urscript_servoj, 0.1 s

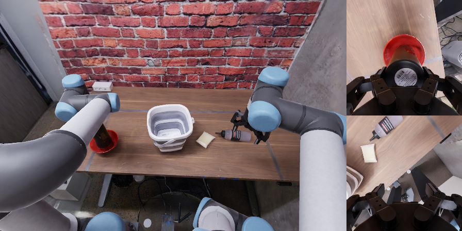R joints -204 -116 115 -89 -91 18, 332 -257 321, -1 -1 -100, -67 -74 1, 85. L joints -172 -86 110 -115 -90 114, 467 447 191, 0 0 -100, -96 28 0, 70. Camera -98 22 906, 67 2 -74, 3 -100 0
servoj([-3.5578, -2.0235, 2.0062, -1.5517, -1.5872, 0.3174]) # right
rq_move(0) # right
servoj([-3.0084, -1.4954, 1.9282, -2.0051, -1.5730, 1.9873]) # left
rq_move(44) # left

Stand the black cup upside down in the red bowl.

servoj([-3.0123, -1.4733, 1.9616, -2.0598, -1.5729, 1.9835]) # left
rq_move(165) # left
